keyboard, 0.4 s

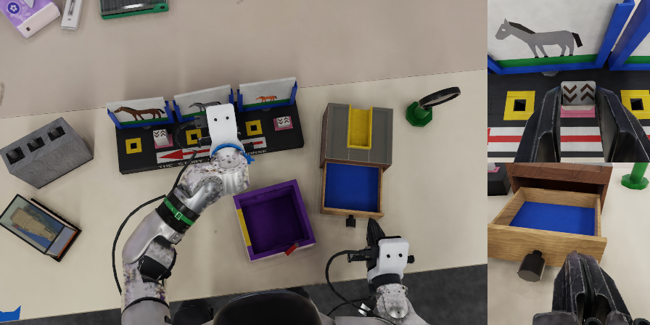R 242 916 146, -6 33 94, 100 0 7, 0. L -41 885 330, -12 65 75, 99 0 16, 25. Camera 958, 0 96 28, 100 0 0

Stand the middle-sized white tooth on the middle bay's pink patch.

R> f1 s1 L> x25
